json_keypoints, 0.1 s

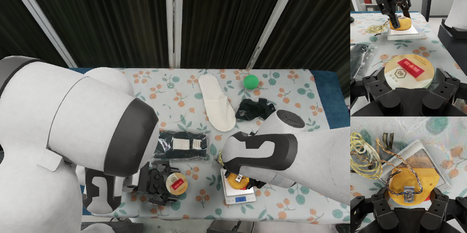R 238 -191 46, -31 15 -94, -45 -89 0, 65. L 211 13 15, -1 -92 -39, -100 1 0, 85. Camera 96 25 864, 40 2 -92, 7 -100 2
{"right": {"points": [274.9, -208.5, 158.5, 257.2, -152.7, 45.6, 219.1, -228.5, 45.9]}, "left": {"points": [211.8, 124.1, 61.9, 158.4, 13.8, 15.6, 263.4, 13.1, 15.4]}}

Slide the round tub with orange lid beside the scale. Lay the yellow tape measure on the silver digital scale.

{"right": {"points": [274.8, -209.8, 158.5, 247.8, -171.6, 45.7, 227.7, -211.5, 45.9]}, "left": {"points": [212.2, 123.7, 63.5, 158.8, 13.4, 17.1, 263.8, 12.7, 16.9]}}
